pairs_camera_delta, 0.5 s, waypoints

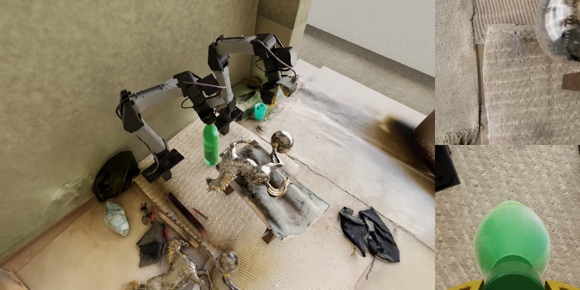R -35 -117 1116, 30 45 84, 43 72 -54, 29. L 269 -201 1084, 34 78 52, -70 58 -41, 94. Camera 1197, 0 -60 -80

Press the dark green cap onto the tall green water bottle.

R: position x=-12 y=+27 z=+27 rotation rx=-2.9 ry=-5.2 rz=+4.0 grip=-29 | L: position x=+0 y=+0 z=+0
